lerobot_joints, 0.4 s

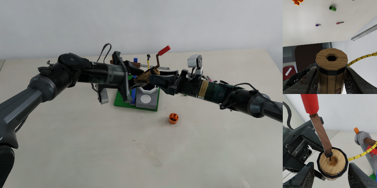R joints 15 98 -49 -64 -57 74, 366 -39 266, 46 88 -9, 73 -43 -54, 46. L joints -13 101 -74 -68 48 -77, 370 9 256, 27 -80 -53, 96 21 18, 36. Camera -2 27 714, 56 -3 -83, -5 -100 0
{"right_j1.pos": 15.0, "right_j2.pos": 98.4, "right_j3.pos": -49.3, "right_j4.pos": -63.6, "right_j5.pos": -56.6, "right_j6.pos": 73.5, "right_grip.pos": 46, "left_j1.pos": -13.4, "left_j2.pos": 101.4, "left_j3.pos": -74.3, "left_j4.pos": -68.1, "left_j5.pos": 47.6, "left_j6.pos": -76.8, "left_grip.pos": 36}

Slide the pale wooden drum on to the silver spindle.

{"right_j1.pos": 16.9, "right_j2.pos": 100.1, "right_j3.pos": -51.2, "right_j4.pos": -61.9, "right_j5.pos": -55.4, "right_j6.pos": 73.0, "right_grip.pos": 46, "left_j1.pos": -13.4, "left_j2.pos": 101.4, "left_j3.pos": -74.3, "left_j4.pos": -68.1, "left_j5.pos": 47.6, "left_j6.pos": -76.8, "left_grip.pos": 24}
